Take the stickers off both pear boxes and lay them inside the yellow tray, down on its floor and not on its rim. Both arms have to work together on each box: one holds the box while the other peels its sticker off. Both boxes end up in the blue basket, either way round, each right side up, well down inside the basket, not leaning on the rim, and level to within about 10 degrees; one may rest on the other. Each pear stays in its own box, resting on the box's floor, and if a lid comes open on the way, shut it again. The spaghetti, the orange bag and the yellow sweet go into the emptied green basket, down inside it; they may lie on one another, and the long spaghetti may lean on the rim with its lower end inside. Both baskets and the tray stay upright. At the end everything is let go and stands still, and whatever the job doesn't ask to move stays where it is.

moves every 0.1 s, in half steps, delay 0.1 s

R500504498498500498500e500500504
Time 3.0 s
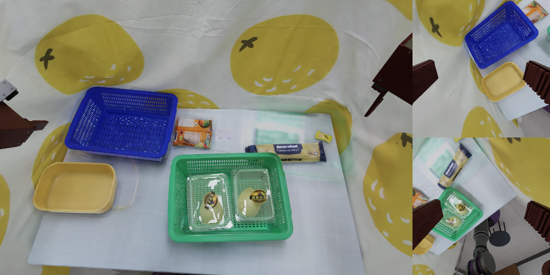C559 R594617324499600499568500427092e570528238 L407617334502582558577536446092e437538207

R502516494494496494500e501502512 L500496504
R500532490486494491500e503504524 L500496504
R501548486479492487500e504506540 L502498502
R501558484475488483500e504510550
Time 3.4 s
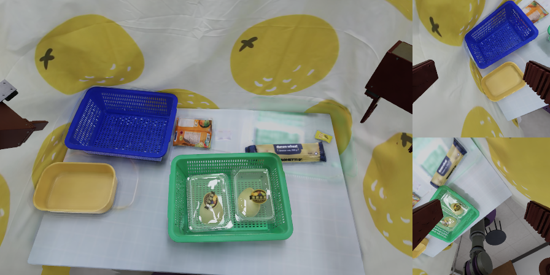C559 R593622323503600492569492429092e571529242 L407617334502582558577536447092e437538207

R499566482471484477500e507514562
R499572480467480476500e508518572
R497574482467476474500e508524578
R495576486469474472500e508530582
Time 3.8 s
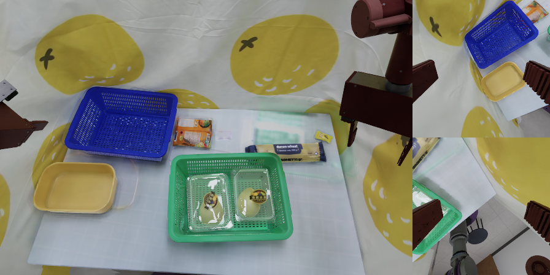C559 R593636319521594472574466441092e572532256 L407617334502582558577536447092e437538207

R492576492473470471500e508536586
R484574501475466473500e508542588
R476574509479462475500e506550590
R463574518487460479500e506556586
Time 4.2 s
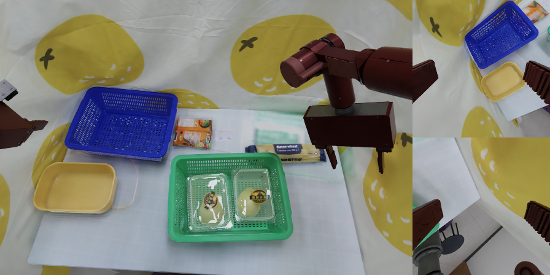C559 R590652318546580462574441467092e574540274 L407617334502582558577536447092e437538207

R451574522491458482500e504562584
R439574527495458486500e504568582
R425572530502460492500e502574578
R413570530506462500500e501574570
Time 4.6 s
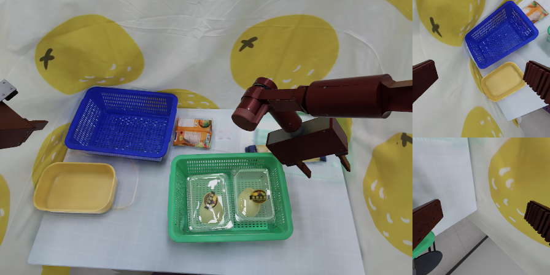C559 R577670324566571477572431493092e576556293 L407617334502582558577536447092e437538207

R403562531508466506500e501574562
R401554529512470507500e499574554
R395548523515474513500e498572548
R397538519515478515500e498568540
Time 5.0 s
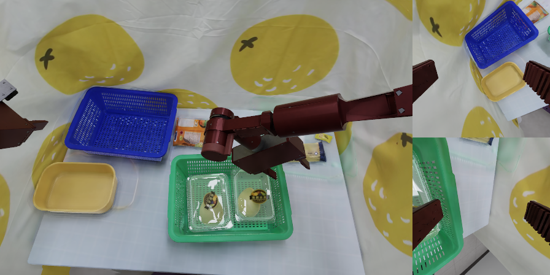C559 R559680329566575495575434501092e576569305 L407617334502582558577536447092e437538207

R403528517515482515500e498564534
R413522512513486517500e497556528
R424514512511490515500e499546520
R440506509509494512500e497536516
